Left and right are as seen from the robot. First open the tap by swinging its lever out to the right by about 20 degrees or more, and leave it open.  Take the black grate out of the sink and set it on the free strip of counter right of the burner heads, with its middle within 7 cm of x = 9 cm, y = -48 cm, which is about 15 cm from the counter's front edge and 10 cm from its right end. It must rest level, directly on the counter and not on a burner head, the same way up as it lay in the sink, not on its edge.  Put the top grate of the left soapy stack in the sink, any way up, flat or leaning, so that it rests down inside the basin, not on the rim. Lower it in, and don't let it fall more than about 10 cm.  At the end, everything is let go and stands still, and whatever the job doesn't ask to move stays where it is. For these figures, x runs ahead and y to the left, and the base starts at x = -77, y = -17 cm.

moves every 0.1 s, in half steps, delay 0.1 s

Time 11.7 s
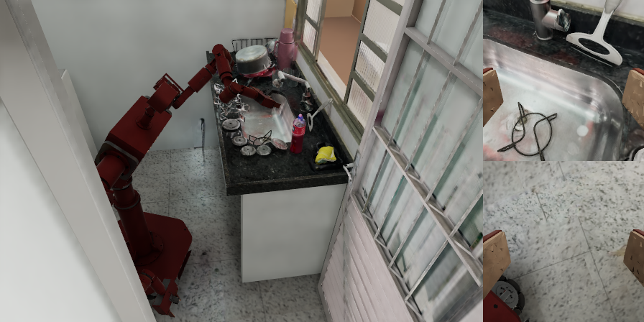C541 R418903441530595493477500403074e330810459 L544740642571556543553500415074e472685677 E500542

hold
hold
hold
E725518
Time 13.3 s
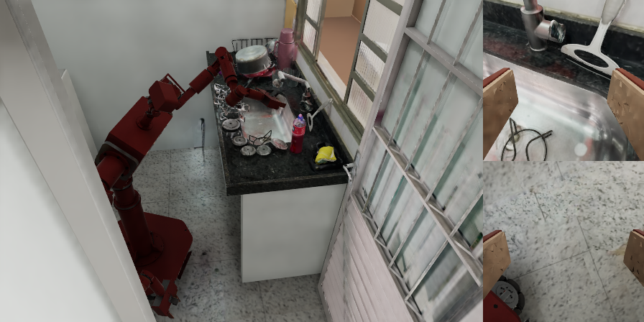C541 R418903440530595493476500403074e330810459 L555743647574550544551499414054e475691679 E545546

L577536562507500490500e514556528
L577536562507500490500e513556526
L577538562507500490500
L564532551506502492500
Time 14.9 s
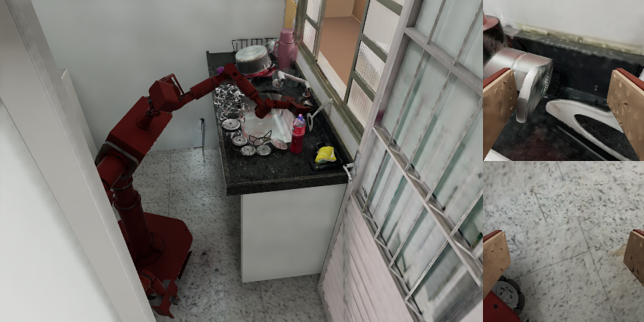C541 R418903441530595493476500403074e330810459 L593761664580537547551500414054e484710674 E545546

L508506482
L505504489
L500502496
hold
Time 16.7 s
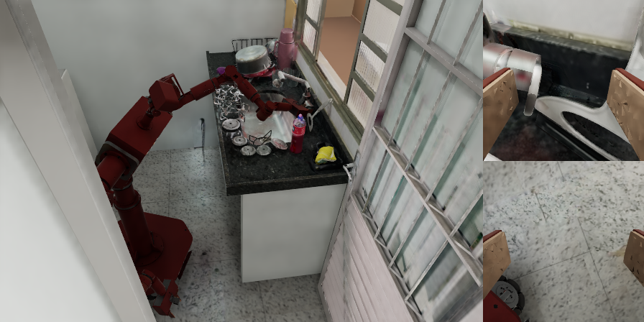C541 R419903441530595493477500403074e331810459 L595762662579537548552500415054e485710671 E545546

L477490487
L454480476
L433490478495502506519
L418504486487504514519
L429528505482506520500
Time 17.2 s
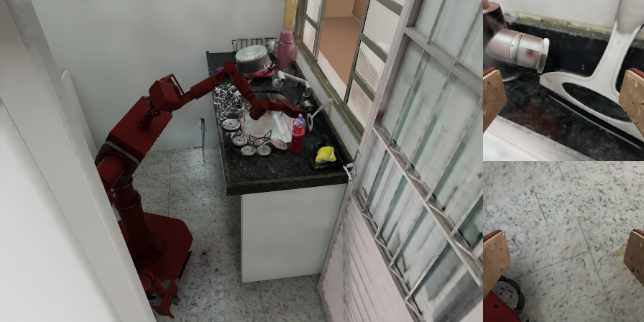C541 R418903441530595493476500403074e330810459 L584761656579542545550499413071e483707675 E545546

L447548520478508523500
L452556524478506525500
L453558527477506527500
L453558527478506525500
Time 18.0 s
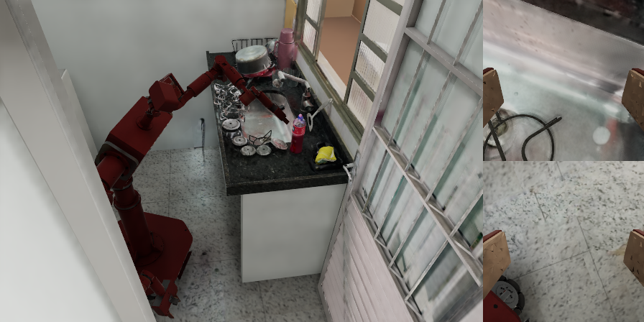C541 R418903440530595493476500403074e330810459 L561784664558580517544487411073e470711701 E545546

L452562518480496528500
L454562514482490529500
L456562509484486530500
L458560505488486530500
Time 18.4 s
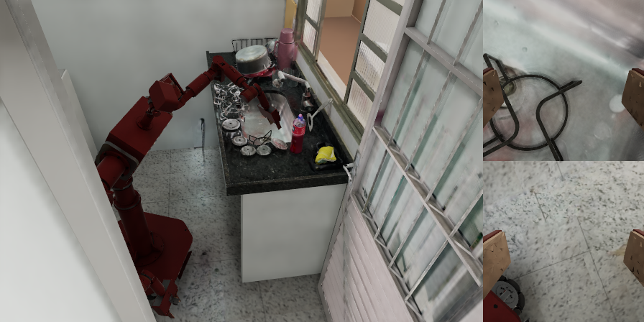C541 R418903441530595493476500403074e330810459 L550797667539592507551484416073e467714705 E545546

L459558503489484528500
L469548501491486524500
L475538502493490519500
L487520500498494510500
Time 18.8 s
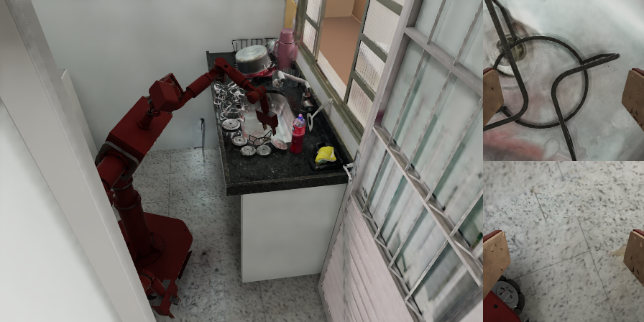C541 R419903441530595493476500403074e330810459 L543809668520598502563489423073e470715702 E545546

L496504500
hold
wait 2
L487514500498502508500
L474526499498502519500
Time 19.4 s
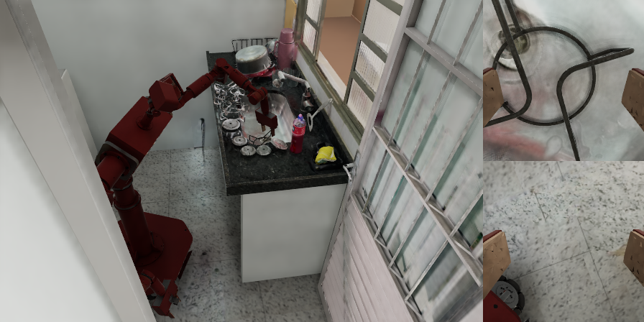C541 R418903441530595493476500403074e330810459 L541811668516599502564491424073e471716700 E545546

L471534500498500519500
L474538499499500517500
L485538500499500513500
L492538498
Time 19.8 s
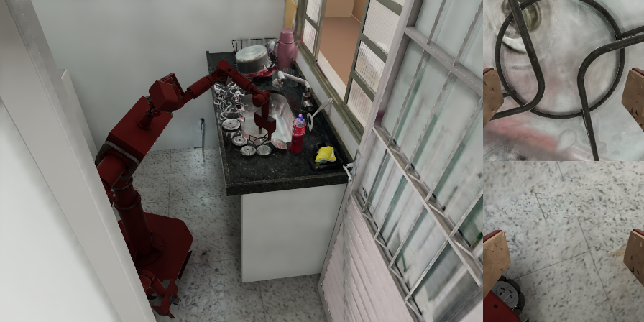C541 R419903441530595493476500403074e330810459 L536818668503600500564498423073e474718697 E545546

L496538500
L500538500
L500522500500500500460
L498506499500502500460
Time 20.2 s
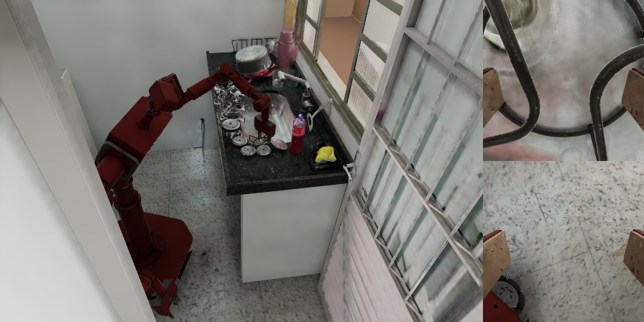C541 R419903441530595493476500403074e330810459 L535826668501600500564499424060e476721695 E545546

L498500499500502500483
L499500502500500500489
L500500500500500500490
L500500500500500500490
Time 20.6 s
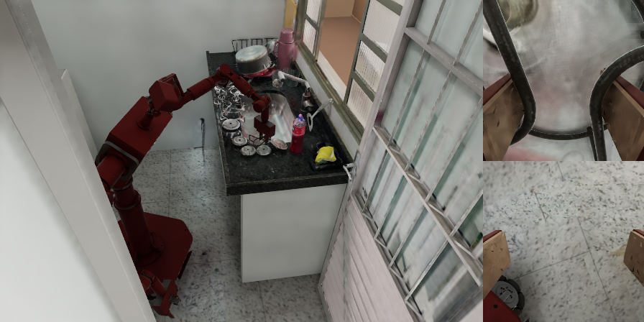C541 R419903441530595493476500403074e330810459 L535826668501600500564499423041e476721695 E545546

L500472500
L500444500501500498490
L502436501500500496490
L502436501501500494490
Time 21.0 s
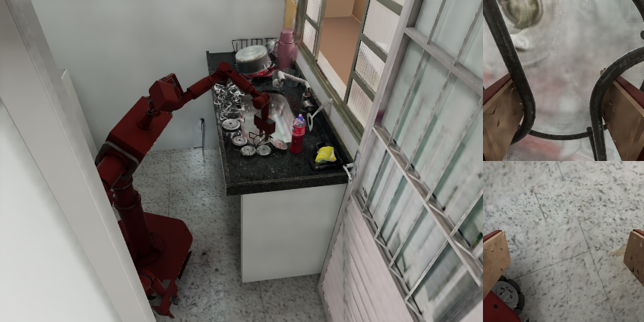C541 R418903441530595493476500403074e330810459 L535819668502600500564499423041e474719697 E545546

L502464501
L502492501
hold
hold
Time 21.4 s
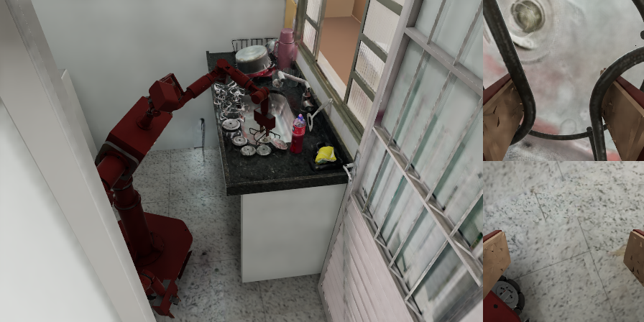C541 R419903441530595493476500403074e330810459 L535812668505600501564497423041e472715699 E545546

L514474493502506492490
L527448488505512485490
L539424483506516478490
L546408477505520474490
L531400466506518477490
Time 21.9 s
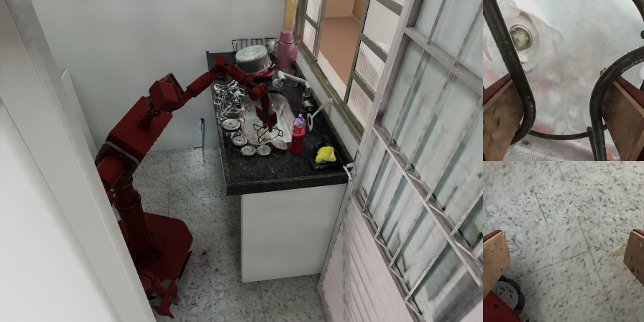C541 R419903441530595493476500403074e330810459 L541800665517598503555493417041e470711700 E545546

L511398457504514482490
L491402447503510488490
L476408443503506495490
L466416440
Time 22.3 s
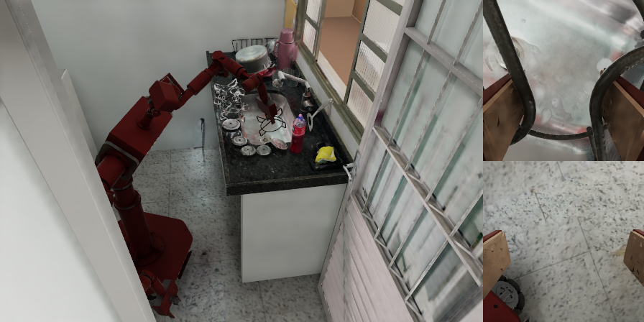C541 R419903441530595493476500403074e330810459 L542779656529596504547490412041e468703700 E545546

L458420439499502502490
L455428431
L456434423500500504490
L462444412498500508490
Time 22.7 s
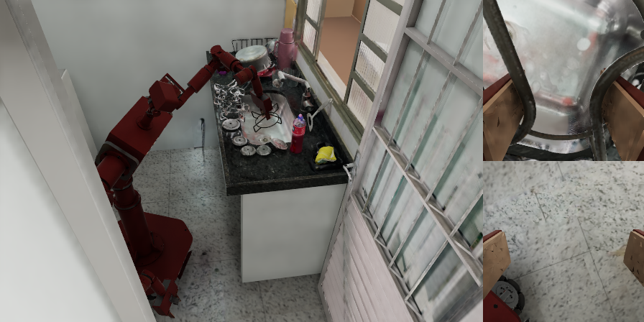C541 R419903441530595493476500403074e330810459 L533762641527596504546490412041e468693693 E545546

L465454404498500508490
L472466399500500509490
L476474394499500511490
L480486391499500511490
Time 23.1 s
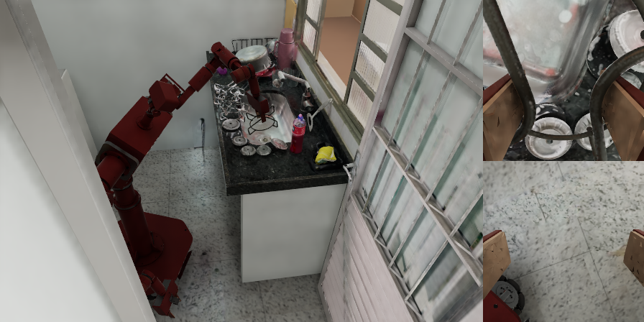C541 R419903441530595493477500403074e330810459 L526753620521598503547492412041e471683677 E545546

L485494389499500511490
L488500389499502511490
L490502389499500511490
L488502389499500513490
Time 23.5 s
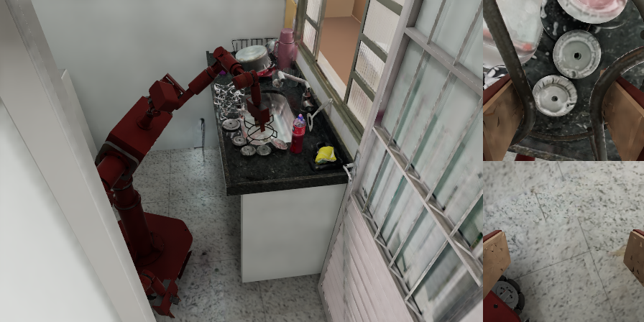C541 R419903441530595493477500403074e330810459 L523751596513599502548495412041e475681654 E545546

L488502389499500513490
L487514390499500511490
L489526391499500511490
L489562420498500508490
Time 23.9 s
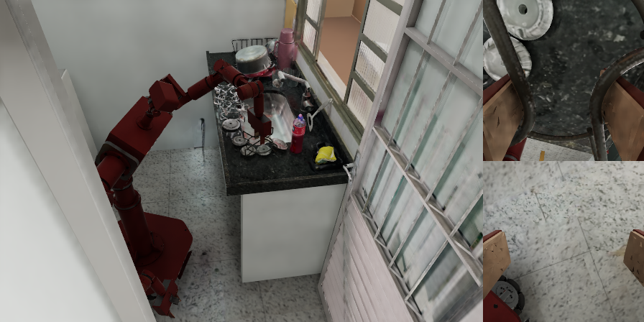C541 R419903441530595493477500403074e330810459 L521752572505600501548498413041e476686630 E545546

L489592448499500506490
L495590478
L496582494
L497558501
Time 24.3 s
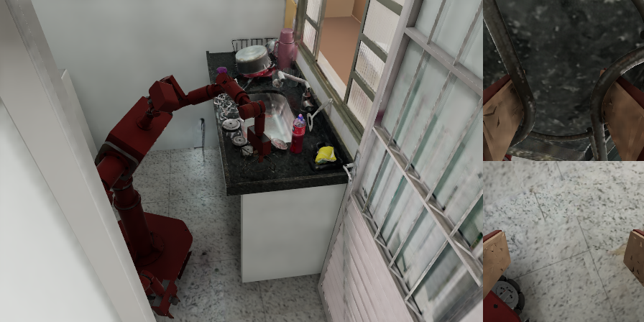C541 R418903440530595493476500403074e330810459 L519770561500600500548500412041e479695619 E545546

L499534502
L500524500
L500524500
L499514502
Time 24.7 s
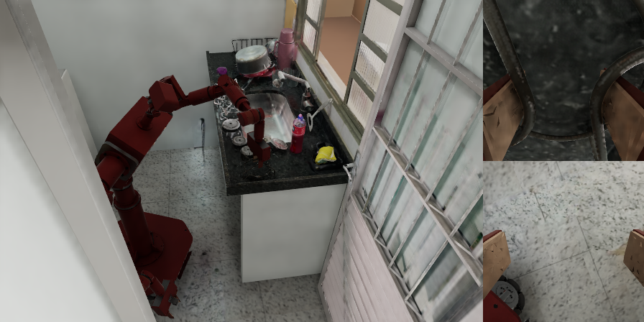C541 R418903440530595493476500403074e330810459 L519777561500600500548500412041e480698620 E545546

hold
hold
hold
hold
L500500500500500500516
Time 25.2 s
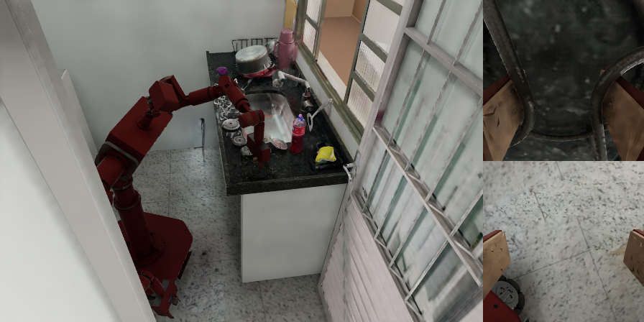C541 R418903440530595493476500403074e330810459 L519779562500600501548501412041e481699620 E545546

L502500501500500500516
hold
hold
hold
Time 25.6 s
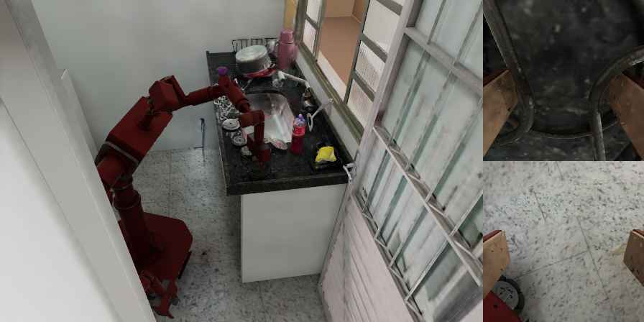C541 R418903440530595493476500403074e330810459 L519779562500600501548501412056e481699620 E545546

hold
L500472500
L500442500
L499418513
L496406523
L496428557499496497518
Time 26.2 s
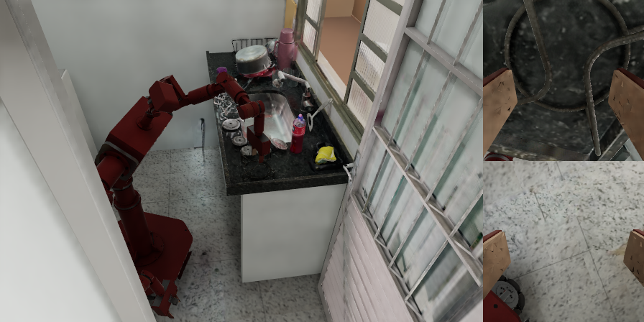C541 R418903440530595493476500403074e330810459 L519766563500600501547501412056e479694623 E545546

L493454589499494497518
L491468601501496498500
L492476604501496498500
L493480607501494498500
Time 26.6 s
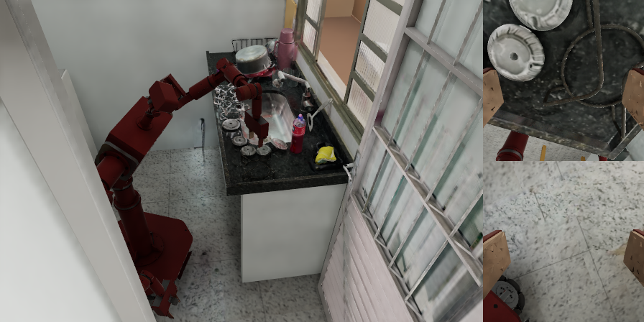C541 R418903440530595493476500403074e330810459 L517756582501600501550500414074e478686641 E545546

L491480606501494498500
L491482606499494497500
L490482605499494497500
L487484606501494498500
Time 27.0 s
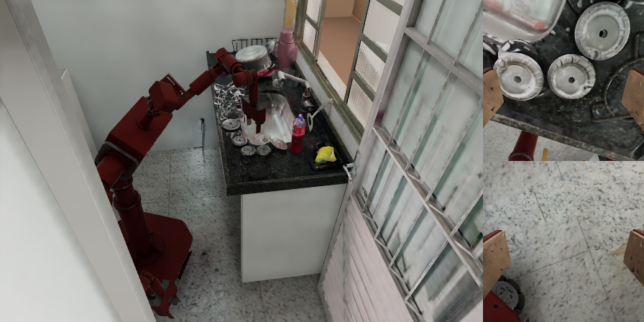C541 R418903440530595493476500403074e330810459 L514752605503600501554500416074e476684664 E545546

L487486606
L485488605501496498500
L481490605501494498500
L479492605499494497500
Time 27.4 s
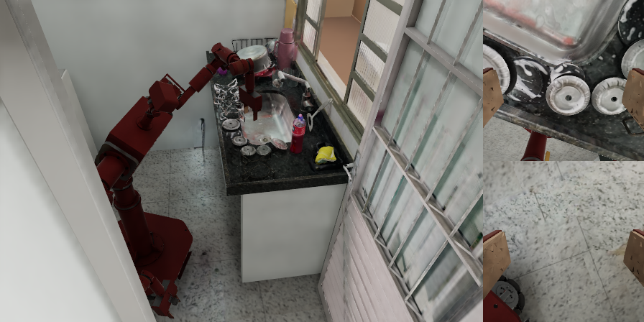C541 R418903440530595493476500403074e330810459 L511749628504600502557500418074e469686684 E545546

L479494605499494497500
L479496605501494498500
L477498604501494498500
L473498602501494498500
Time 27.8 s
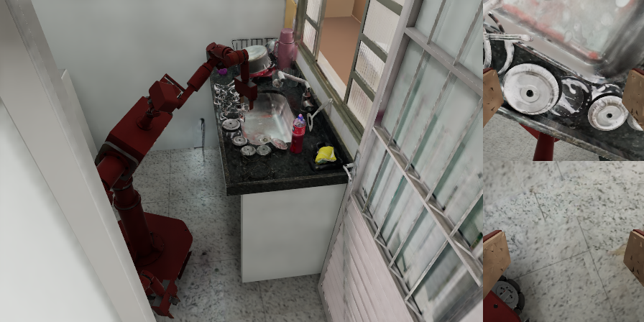C541 R418903440530595493476500403074e330810459 L506748651506600503560499420074e460694702 E545546

L471500603
L471502603501494498500
L471504603501492498500
L470504600501494498500
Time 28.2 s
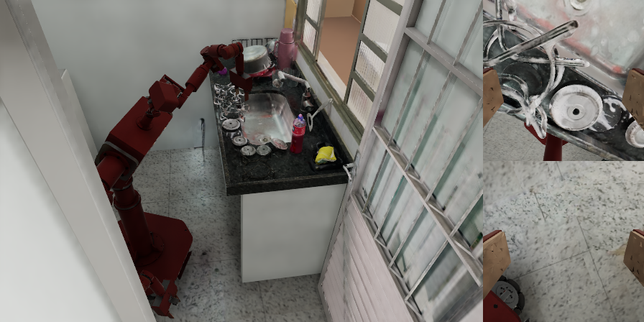C541 R418903440530595493476500403074e330810459 L500749674506600505563500422074e450705715 E545546

L468506600
L465506601501496498500
L467508601501492498500
L468508600501492498500
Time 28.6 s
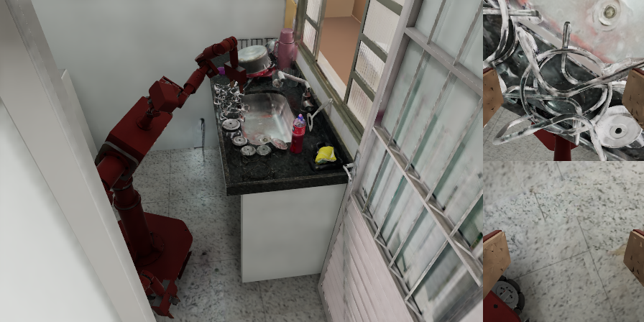C541 R418903440530595493476500403074e330810459 L493750696507600507565500424074e441719724 E545546

L466506599501494498500
L468506600499494497500
L469506598501494498500
L474506576
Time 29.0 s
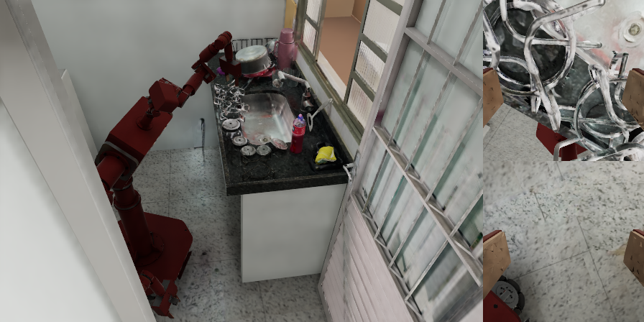C541 R418903440530595493476500403074e330810459 L486751718509599508568500427074e434731727 E545546

L481506555501496498500
L489502528
L498500505
hold
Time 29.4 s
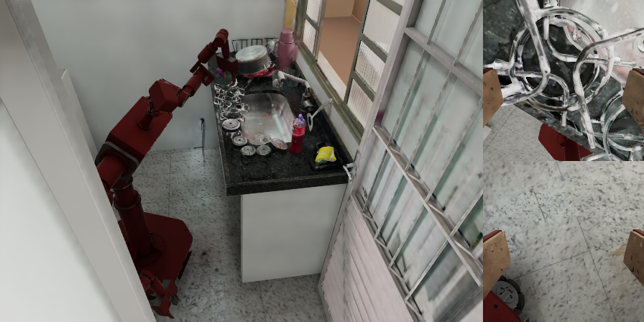C541 R418903440530595493476500403074e330810459 L482752728510599509570500428074e432736727 E545546

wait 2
L497530501497500501500
L497558503497498503500
L497558503
L499548502
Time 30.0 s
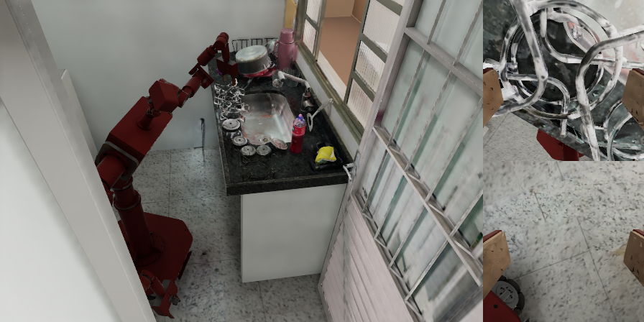C541 R418903440530595493476500403074e330810459 L482759728509599507570499429074e429740728 E545546

L499544502
L498544499
L498524499500500500460
L499506502500500500460
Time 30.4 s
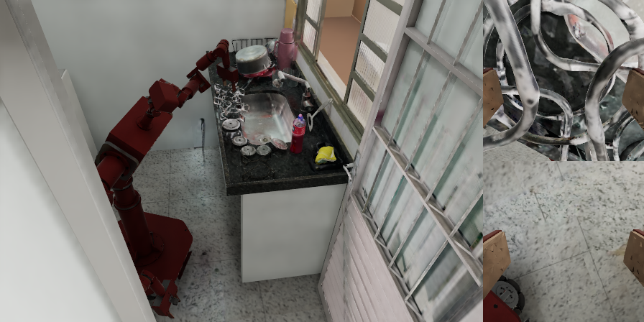C541 R418903440530595493476500403074e330810459 L482768728508599507571499429060e426746728 E545546

L500500500500500500482
L500500500500500500489
L500500500500500500489
L500500500500500500489
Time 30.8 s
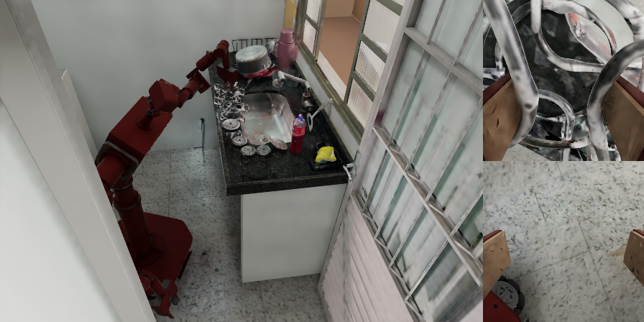C541 R418903440530595493476500403074e330810459 L481769728508599507571499429041e426746728 E545546

L500476500
L500452500
L502432501
L502420501
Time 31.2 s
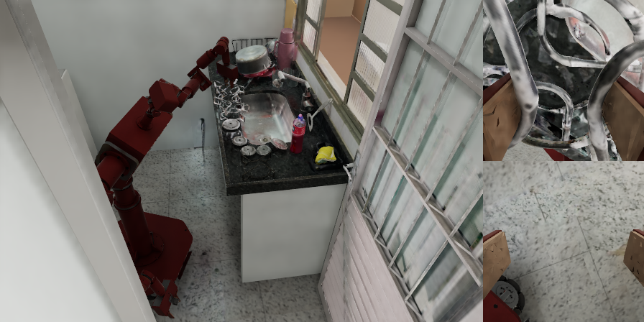C541 R418903440530595493476500403074e330810459 L482762728508599507570499429041e428742728 E545546

L500432500
L500446500
L500470500
L500492500
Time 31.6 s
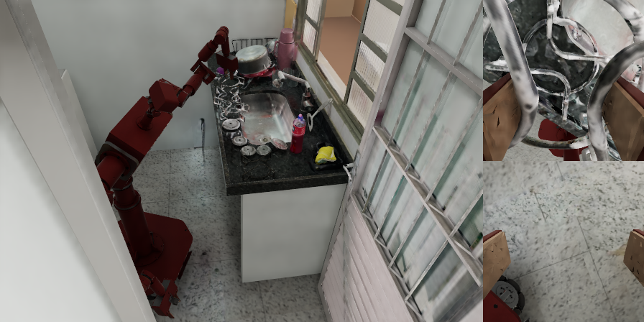C541 R418903440530595493476500403074e330810459 L482749728508599507570499429041e433733727 E545546

hold
hold
L527500499500502500490
L553500500498504499490
L578500498499506497490
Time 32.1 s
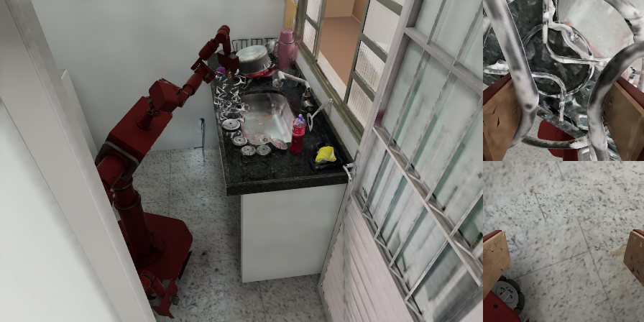C541 R418903441530595493476500403074e330810459 L485748728509599506570498428041e434730727 E545546

L597500499500508496490
L604500499498508495490
L605500498498508495490
L603506497500508496490
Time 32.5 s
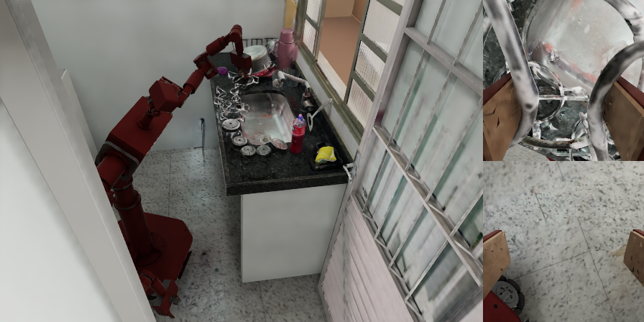C541 R419903441530595493476500403074e330810459 L506748729513599504565495424041e440719724 E545546

L604512495501510494490
L595536491500510491490
L585558488501510489490
L562580485503510488490
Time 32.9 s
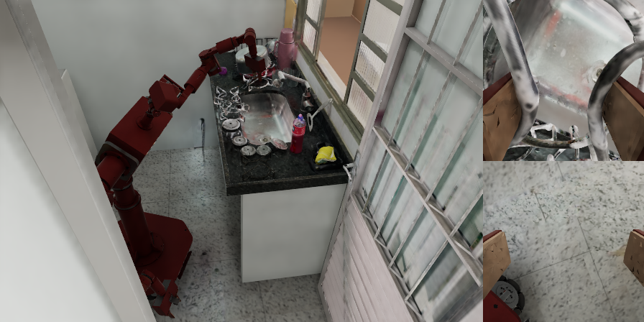C541 R419903441530595493476500403074e330810459 L528753727519598503559491419041e448712719 E545546

L543594483504510486490
L526602481503510488490
L515604482504508491490
L506606481503506497490
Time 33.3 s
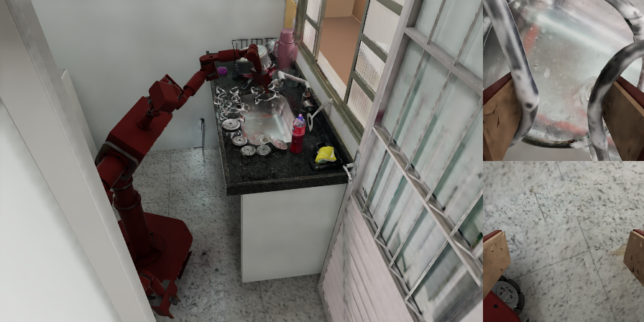C541 R418903440530595493476500403074e330810459 L538773722529596503551488415041e448720721 E545546

L503606479502504501490
L497606479501504507490
L490604478502504514490
L487604476502502519490
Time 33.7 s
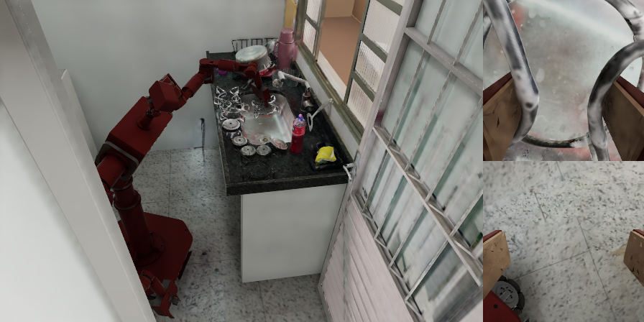C541 R418903440530595493476500403074e330810459 L538796718527596504548491413041e448725721 E545546

L485602475502500521490
L486586478501498518490
L486572483501500516490
L492550490499500511490
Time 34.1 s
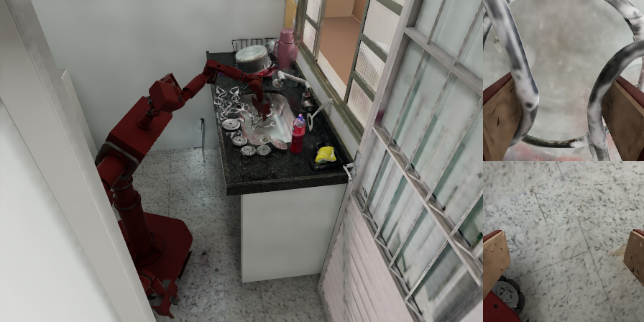C541 R418903441530595493476500403074e330810459 L535817713513599505549498413041e456725716 E545546

L498530495
L499524497
L500522500
L500512500
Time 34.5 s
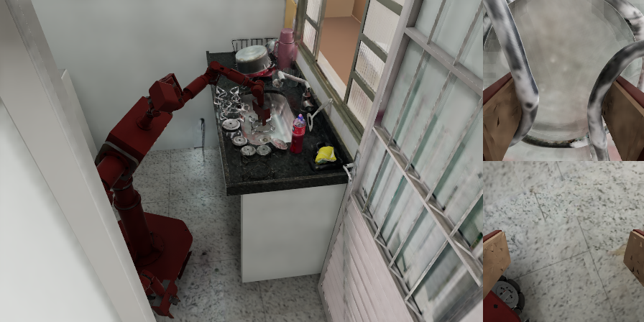C541 R418903440530595493476500403074e330810459 L534824711510599504549499413041e460726713 E545546

hold
hold
hold
L500500500502500501515
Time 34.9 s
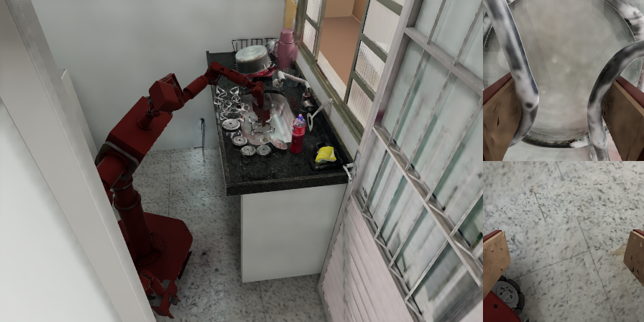C541 R418903440530595493476500403074e330810459 L534825712509599505550499413041e461726712 E545546

L500500500502500501515
L500500500500500500505
hold
hold
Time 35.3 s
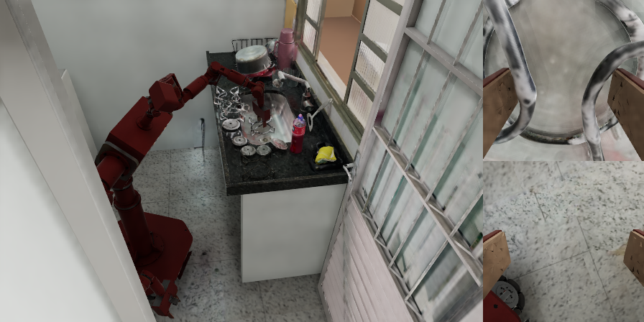C541 R418903440530595493476500403074e330810459 L534825711509599505549500413055e460726713 E545546

hold
L500470500500500496500
L500438500501500489500
L504412506500502485518
L505394513500502485518
L506390516499500487500
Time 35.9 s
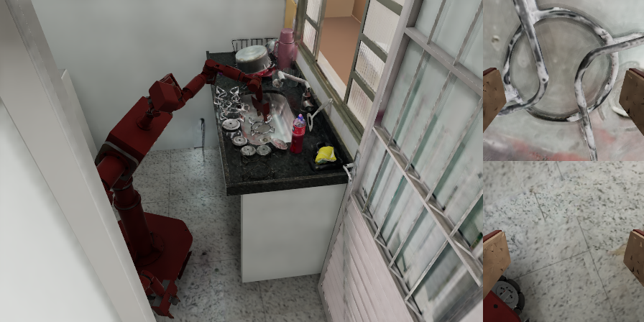C541 R418903440530595493476500403074e330810459 L535810712517598505549496413072e453725718 E545546

L507390519500500487500
L506392520500500487500
L506394520497500488500
L504414515498500490500
